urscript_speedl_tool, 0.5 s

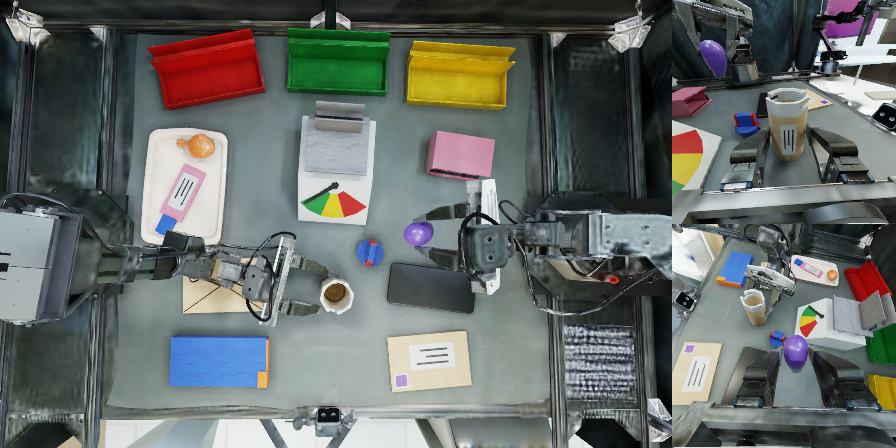R 140 551 25, -77 64 3, -10 -15 98, 33. L 3 654 -74, 96 11 -26, -26 -1 -97, 52. Camera 705, 2 100 7, 100 -2 0

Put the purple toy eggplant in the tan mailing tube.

speedl(in_tool([0.116, -0.059, 0.046, 0.04, 0.66, 0.15]), a=5) # right
rq_move(171) # right
speedl(in_tool([0.000, 0.000, 0.000, 0.00, 0.00, 0.00]), a=5) # left
rq_move(101) # left
